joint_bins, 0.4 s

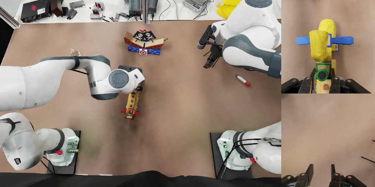R joints 39 -17 -11 -137 -4 120 -29, 398 -326 290, 0 0 -100, 84 -55 0, 38. L joints -50 3 -9 -138 24 148 -70, 299 87 172, 26 -3 -97, -15 -99 -1, 31. Camera 10 0 946, 31 4 -95, 1 -100 -4

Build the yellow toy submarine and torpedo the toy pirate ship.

128 128 128 128 128 128 128 111 128 130 128 127 131 131 125 1
